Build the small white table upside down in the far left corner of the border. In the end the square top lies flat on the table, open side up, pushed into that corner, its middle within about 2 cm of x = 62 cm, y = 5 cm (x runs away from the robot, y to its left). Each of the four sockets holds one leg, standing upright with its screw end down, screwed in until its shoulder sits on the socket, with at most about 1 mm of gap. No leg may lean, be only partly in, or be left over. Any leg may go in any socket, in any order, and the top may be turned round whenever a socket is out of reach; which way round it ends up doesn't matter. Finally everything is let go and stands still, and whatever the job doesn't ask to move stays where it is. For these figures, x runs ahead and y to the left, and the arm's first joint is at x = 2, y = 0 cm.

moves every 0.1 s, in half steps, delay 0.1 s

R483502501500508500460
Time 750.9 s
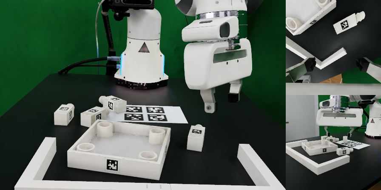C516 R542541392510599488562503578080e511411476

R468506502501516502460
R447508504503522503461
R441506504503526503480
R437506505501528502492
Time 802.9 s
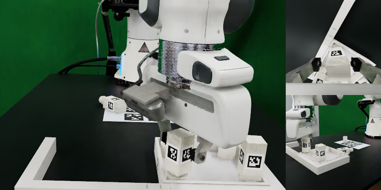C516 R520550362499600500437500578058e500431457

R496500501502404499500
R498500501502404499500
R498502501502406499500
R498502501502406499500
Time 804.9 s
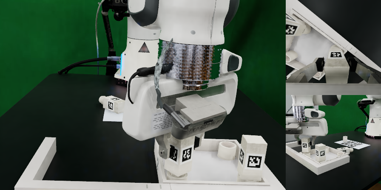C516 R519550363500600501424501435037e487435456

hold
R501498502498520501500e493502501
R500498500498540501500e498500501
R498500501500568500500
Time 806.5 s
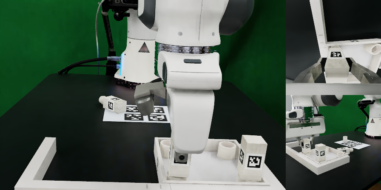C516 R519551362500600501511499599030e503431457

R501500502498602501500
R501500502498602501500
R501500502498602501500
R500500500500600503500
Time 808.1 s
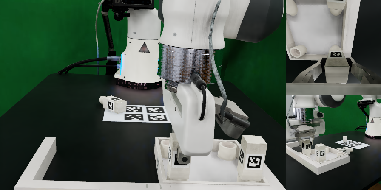C516 R519551363500600501502501400030e529433459

R499500498498504501529
R500498500498500501517
R496498498
hold
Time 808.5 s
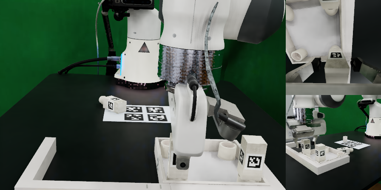C516 R519552363500600501496501400058e529434459

hold
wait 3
R500482500500488500500
R500466500500478500500
R503446510500470500500
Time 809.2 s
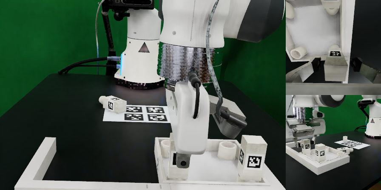C516 R519550362500600500502500400058e529433460

R504440520502462499500
R509450539502462499500
R514462553500462500500
R519480562498462501500
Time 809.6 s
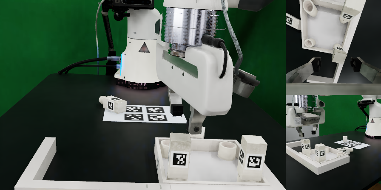C516 R520539367500600501529500404058e526424466

R520488563498462501500
R517496563500462500500
R517500563500462500500
R520508563500460500500
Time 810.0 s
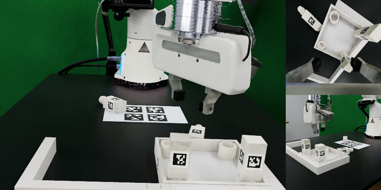C516 R525537380500600500555500417058e524416474

R519512562500460500500
R517520559499462498500
R515522557499462498500
R509514534500478500500
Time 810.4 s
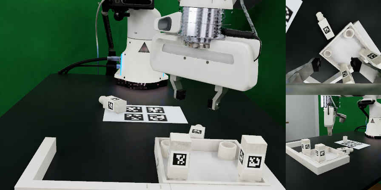C516 R529540392500600501577500437058e523412479

R507514525500482500500
R509518524500476500500
R511524532500478500500
R507514518497488500500
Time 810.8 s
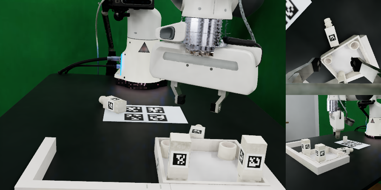C516 R531544399500600501587501450058e523411480

R503510510499486498500
R503512510500482500500
R504514515500484500500
R506512511500486500500
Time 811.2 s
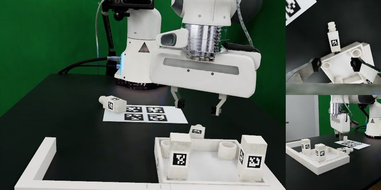C516 R532547402500600501592500461058e523411479

R503510507500488500500
R501510507500484500500
R503510507500482500500
R505508509499484498500
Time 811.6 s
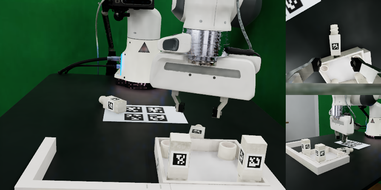C516 R532549404500600501596501471058e523412479

R503504503499492498500
hold
hold
hold
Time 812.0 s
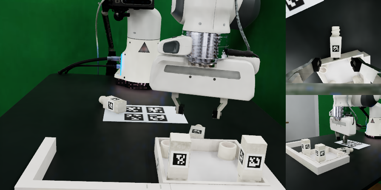C516 R533550405500600500597500476058e522412478

hold
hold
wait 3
R500514500
R501526502
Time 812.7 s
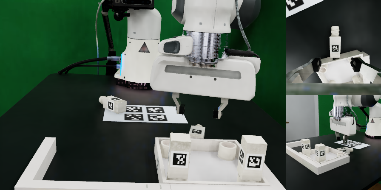C516 R533550405500600500597500476058e522412478

R503540500
R504544499
R503542497
R500540497
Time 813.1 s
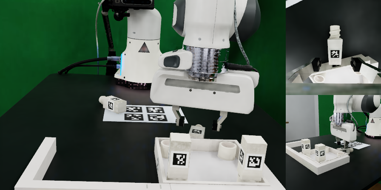C516 R533558405500600501597500476058e524416473

R499532498
R499528498
R500518497
R500512497
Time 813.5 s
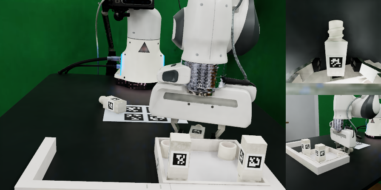C516 R533565405500600501597500476058e525421469

R502504499498502501460
R500502500498502501460
R500502500500500500460
R498502501500500500471
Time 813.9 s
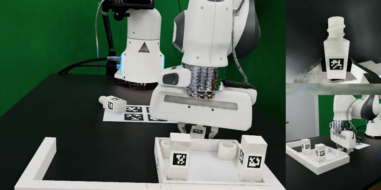C516 R533565405500600500597500475030e526421468

R498482501500500500471
R498460501500500500471
R500442503
R501442504
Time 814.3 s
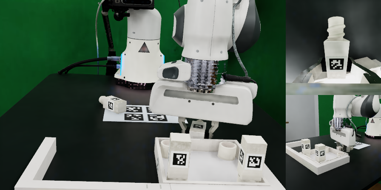C516 R533561404501600500597499476029e525419470

R498472504500480503490
R498494501500460503490
R496504501500430500490
R499500498500406500490
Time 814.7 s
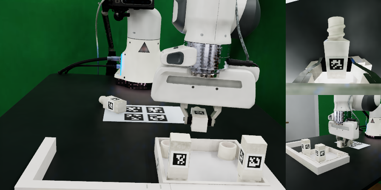C516 R534555405499600500600501499029e523415475

R496498498500400500490
R500498500500398500490
R500498500502398499490
R497498500502400499490
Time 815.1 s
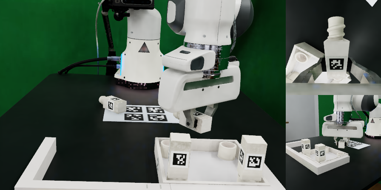C516 R534555405499600500572501569029e517415473

R497498500502400499490
R500498500500398500490
R499498498500398500490
R499500498500400500490
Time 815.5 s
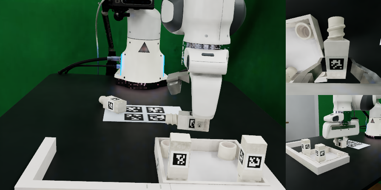C516 R534555405499600500503500600029e511415472

R499500498502426499490
R499502498502450499490
R516506520500474500490
R531512539
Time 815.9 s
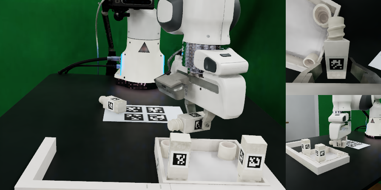C516 R534555405500600500455500589029e507415471

R540514550
R531510539
R517506525
R507514512
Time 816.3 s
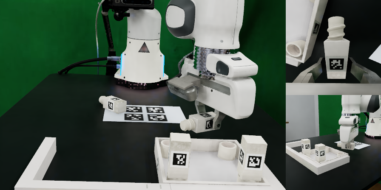C516 R541558414500600500453500588029e510415471

R500520503
R497524497
R500518497
R502512499
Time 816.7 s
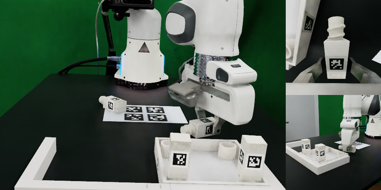C516 R541562415500600500453500588029e511417469

R500512500
R499516498
R500514497
R502508499
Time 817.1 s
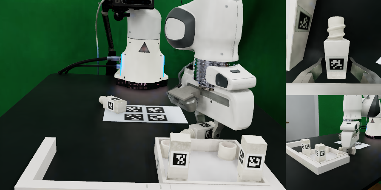C516 R541564415500600500453500588029e512419467

R502506499
R500504500500500500518
R499504498500500500518
R499502498493500513515
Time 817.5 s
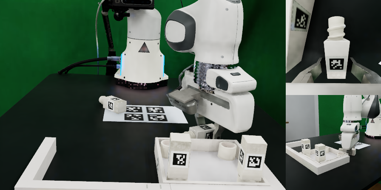C516 R541565415500600500453500588038e514420467

R497500497486500527500
R504498499481500534500
R503496500481500534500
R489498496482500532500
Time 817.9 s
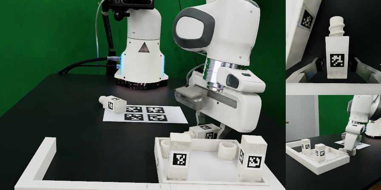C516 R542565415482598491453499588046e527420471

R493500495482500532500e568512527
R497500497482500532500
R496498495481500534500
R496498495481500531500
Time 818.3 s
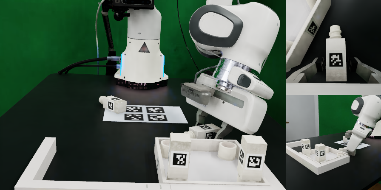C516 R540565414460589480453499588046e541422477

R499498496481500531500
R497498497482500532500
R497498497482500532500
R500498497489500519500
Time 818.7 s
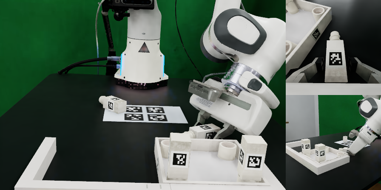C516 R540565414441575470454499589046e552426483

R500498497495500504500
R493496495
R496498498
hold
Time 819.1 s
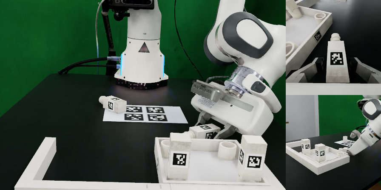C516 R539565414437571468454500589046e555428484

hold
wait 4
R500498500
hold
R500498500500498500460
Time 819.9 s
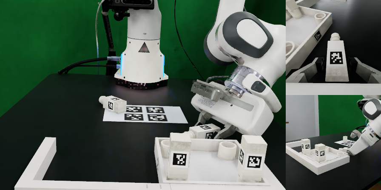C516 R540565414437571467454500589046e555427485

R500500500500498500460
R503500500500500500468
R503500500500500500471
R502480499500500500471
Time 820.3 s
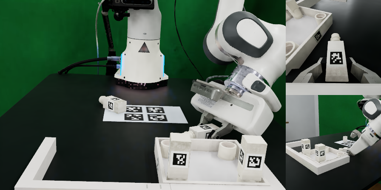C516 R540565414438571467453500588030e555427485

R500458500501500502471
R498436501
R500430503
R500460503
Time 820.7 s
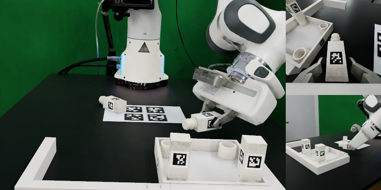C516 R540555413437571467453500588030e551421487

R498488501
R498508501
R502504499
hold
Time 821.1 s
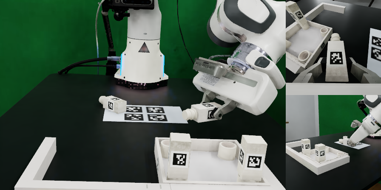C516 R540552414437571467453499588030e548418489

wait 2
R502498496504506492490
R501496492507512484490
R501492486513516474490
R501490486513520472490
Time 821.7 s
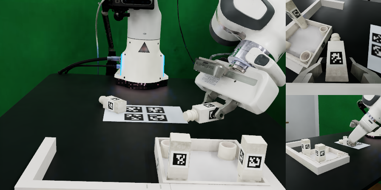C516 R540552413441576473459500591030e545417488

R507492487512522470490
R508492488512522470490
R507492487510520468490
R506490485509520467490
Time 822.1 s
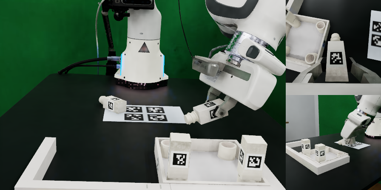C516 R541550410456589488474500597030e537414484

R506490485508520468490
R507490487508520468490
R509490485505522468490
R509490485504522466490
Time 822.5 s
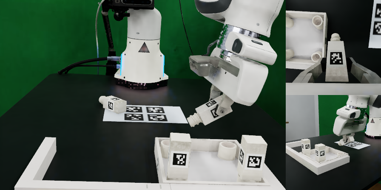C516 R542548406477597498490500600030e529412481

R507490487501520466490
R506490485499520467490
R506488485498520468490
R509490485496520467490
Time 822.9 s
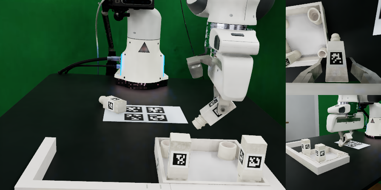C516 R543546403500600500507500600030e522411479

R507490484495520465490
R505490483494520467490
R506488482492520468490
R509488482492520468490
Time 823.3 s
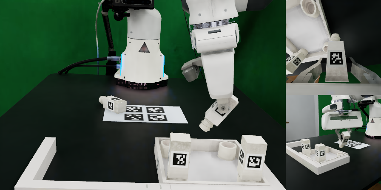C516 R544544399523597495523500597029e516411478

R508490481489522468490
R505494478488522469490
R506498488492512483490
R504498489493508485490
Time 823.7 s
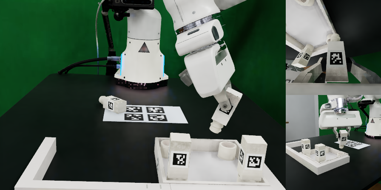C516 R545542395542589484537500593029e510412476

R506496488492514483490
R502496483489514480490
R500504484488516479490
R507504487484520474490
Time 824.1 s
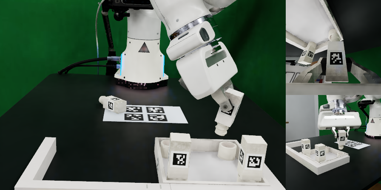C516 R546541393550583475546499589029e506413474

R502504490483518475490
R499504493486514480490
R502500496492508491490
hold
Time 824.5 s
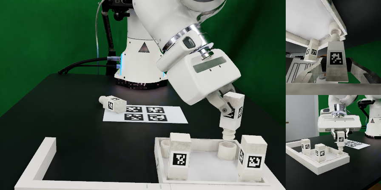C516 R546542391558571461556499583029e502415471

hold
hold
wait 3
R500508500500500500506
R500516500
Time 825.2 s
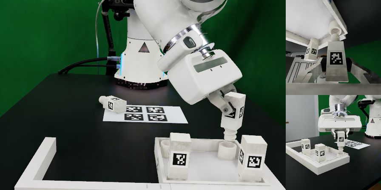C516 R547542391558571460557500582030e502415471

R500522500
R500520500
R502516499
R502514499
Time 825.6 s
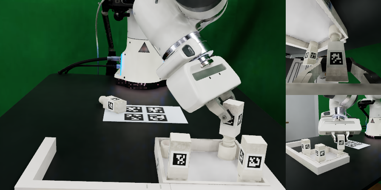C516 R547546391558571460557500582030e502417468

R502514499
R500510500
R500510500
R502512499
